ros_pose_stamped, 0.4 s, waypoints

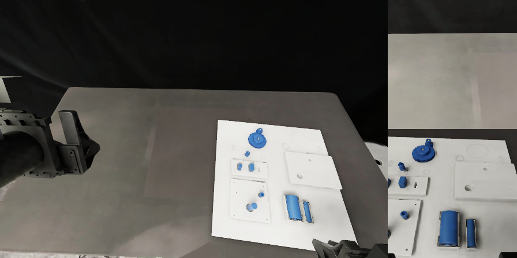R 183 -268 110, 78 -7 -62, -8 -100 1, 30. L 344 243 236, 78 -3 -62, -3 -100 1, 74. Camera 212 8 533, 52 1 -85, 1 -100 0
right_pose: {position: {x: 0.1826, y: -0.2683, z: 0.1100}, orientation: {x: 0.899, y: -0.033, z: 0.436, w: 0.022}}
right_gripper: {position: 0.0299}
left_pose: {position: {x: 0.3441, y: 0.2426, z: 0.2359}, orientation: {x: 0.901, y: -0.011, z: 0.434, w: 0.009}}
left_gripper: {position: 0.0740}

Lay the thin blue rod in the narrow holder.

right_pose: {position: {x: 0.1658, y: -0.2606, z: 0.1099}, orientation: {x: 0.891, y: -0.037, z: 0.451, w: 0.020}}
right_gripper: {position: 0.0300}
left_pose: {position: {x: 0.3440, y: 0.2426, z: 0.2357}, orientation: {x: 0.901, y: -0.012, z: 0.433, w: 0.009}}
